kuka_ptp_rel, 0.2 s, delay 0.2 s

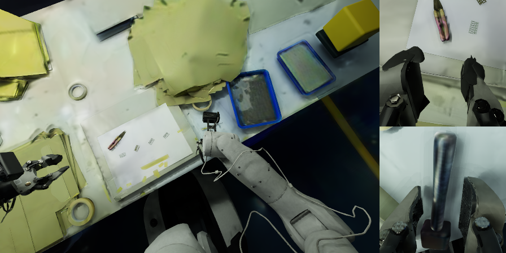R joints -88 -56 69 -107 -60 53 78, 295 -271 13, 13 -6 -99, -43 -90 0, 33. L joints 62 -27 -52 -89 49 -53 -6, 411 248 194, 25 -77 -58, -95 -31 0, 31. Camera 275 -160 713, 17 -7 -98, -38 -93 0

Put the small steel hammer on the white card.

R: PTP_REL {A1 0.04, A2 -0.03, A3 0.00, A4 0.06, A5 -0.05, A6 -0.05, A7 0.03}
R: GRIP(0.0)
L: GRIP(31.2)
